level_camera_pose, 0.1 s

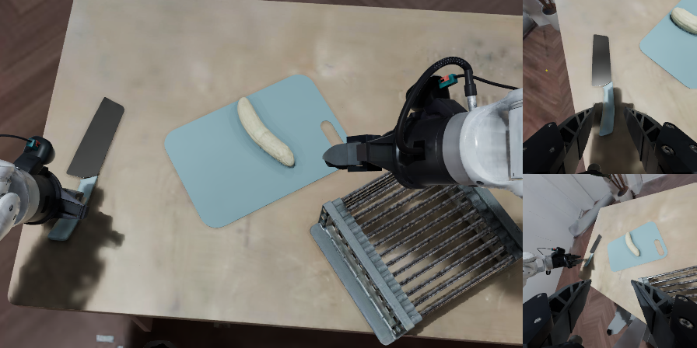R 110 720 309, -62 74 26, 78 57 24, 62. L -301 922 340, 14 93 35, 94 -1 -33, 44. Camera 1003, 0 93 38, 100 0 0
R528680327438574526578557524062 L425731335514593535594499467044

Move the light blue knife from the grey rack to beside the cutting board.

R528680327438574526579557524062 L424729335513593535594499467045
